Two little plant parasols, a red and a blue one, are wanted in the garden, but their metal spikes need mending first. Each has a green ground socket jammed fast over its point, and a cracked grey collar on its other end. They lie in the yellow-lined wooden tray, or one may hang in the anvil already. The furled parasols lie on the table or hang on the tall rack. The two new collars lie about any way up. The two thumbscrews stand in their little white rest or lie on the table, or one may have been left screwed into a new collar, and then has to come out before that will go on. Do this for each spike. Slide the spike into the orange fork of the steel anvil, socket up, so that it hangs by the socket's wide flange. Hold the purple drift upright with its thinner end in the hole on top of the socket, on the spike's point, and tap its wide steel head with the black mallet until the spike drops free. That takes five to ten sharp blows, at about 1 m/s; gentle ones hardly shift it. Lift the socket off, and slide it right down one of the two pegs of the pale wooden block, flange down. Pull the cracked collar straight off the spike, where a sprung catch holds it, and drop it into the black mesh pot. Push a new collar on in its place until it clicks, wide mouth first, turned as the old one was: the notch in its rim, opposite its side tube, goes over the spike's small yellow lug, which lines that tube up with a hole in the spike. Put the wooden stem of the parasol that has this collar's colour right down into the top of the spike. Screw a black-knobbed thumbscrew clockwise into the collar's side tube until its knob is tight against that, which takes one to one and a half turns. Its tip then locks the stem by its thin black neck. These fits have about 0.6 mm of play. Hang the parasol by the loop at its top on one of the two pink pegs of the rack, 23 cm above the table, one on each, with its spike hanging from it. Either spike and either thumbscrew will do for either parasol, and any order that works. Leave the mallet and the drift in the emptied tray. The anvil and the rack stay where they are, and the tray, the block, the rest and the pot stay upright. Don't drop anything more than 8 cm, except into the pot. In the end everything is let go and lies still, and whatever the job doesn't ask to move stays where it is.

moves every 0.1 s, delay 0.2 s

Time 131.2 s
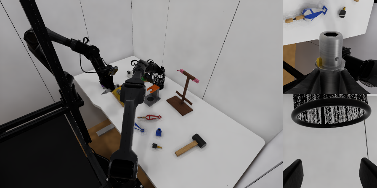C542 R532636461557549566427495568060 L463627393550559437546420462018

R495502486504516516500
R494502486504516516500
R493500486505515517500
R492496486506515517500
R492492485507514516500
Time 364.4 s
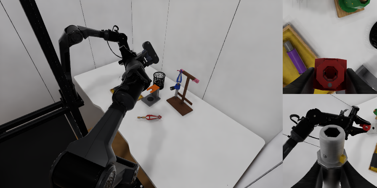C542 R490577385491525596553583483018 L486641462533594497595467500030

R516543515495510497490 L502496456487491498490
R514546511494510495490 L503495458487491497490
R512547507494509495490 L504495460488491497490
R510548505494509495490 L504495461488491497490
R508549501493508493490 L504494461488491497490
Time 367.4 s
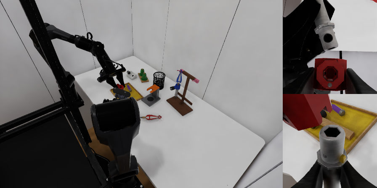C542 R471641388499547588594531485018 L475620388552565445574497567030

R491502505500496497490 L496507496499500501490
R493501503500497498490 L496506497
R497501502 L497505498
L498505498
L498504499
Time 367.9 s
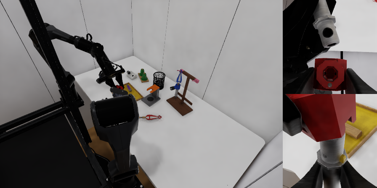C542 R468642390495548588595529489018 L474621387552565444574498567030

L498504499
L498504499
L499504499
L499502499
hold
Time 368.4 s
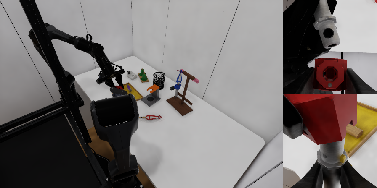C542 R468642390495548588595528490018 L473622387552565444574499567030

hold
hold
hold
L499503501499498500490
L498505502498497500490
L498505502498497500490
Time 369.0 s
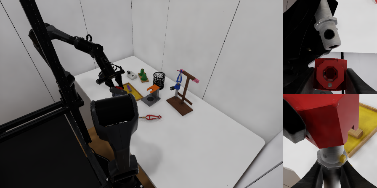C542 R468642390495548588596528490018 L473622387552565444574499567030

L498505500
L499505500
L499505500
L499505499
L500504501
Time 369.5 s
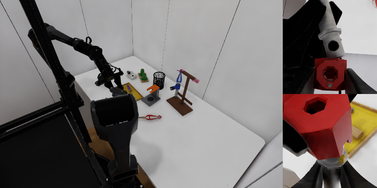C542 R468642390495548588596528490018 L472625387553564444572500569030

L501504502
L502504503
L503505504
L502506503495499506490
L502506503491499511490
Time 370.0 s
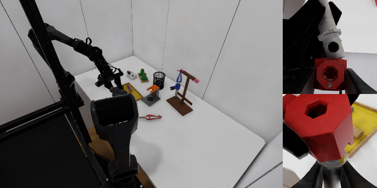C542 R468642390495548588596528490018 L472625387554563444572499569030

L501506502488499514490
L500506501487499516490
L499506500487498516490
L498505499486498516490
L498504497490499511490
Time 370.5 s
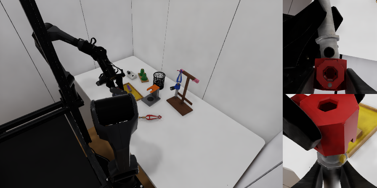C542 R468642390495548588596528490018 L473627388549563440570513570030

L497505496493501506490
L497504497496501503490
L496506497497502503490
L495509496498502503490
L495511496498502503490
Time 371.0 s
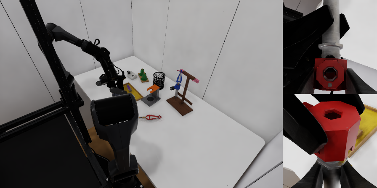C542 R468642390495548588596527490018 L473629388543562434566528570030

L495511496498501503490
L495512496498501503490
L494514496497501504490
L493515496497501504490
R500498501 L493516496497502504490
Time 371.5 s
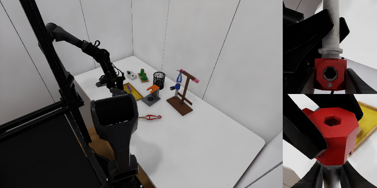C542 R468643390495549587596527490018 L472630388544561434566528570030

R500498501 L493515496497502504490
R500497502 L493516496497502504490
R500497502 L492517496498502504490
R500496503 L491519496498502505490
R500495504 L491520496498502505490
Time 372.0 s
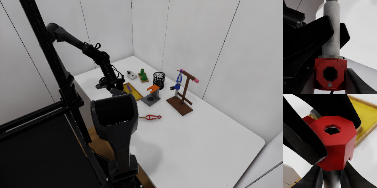C542 R468644389495550587596527490018 L472633387544559432566530569030

R500494504 L490522496498502506490
R500493504503500500490 L489523496498502506490
R500492504503500500490 L488524495498502506490
R500491505504501501490 L488525495498503507490
R500490505504501501490 L500500500500500500490
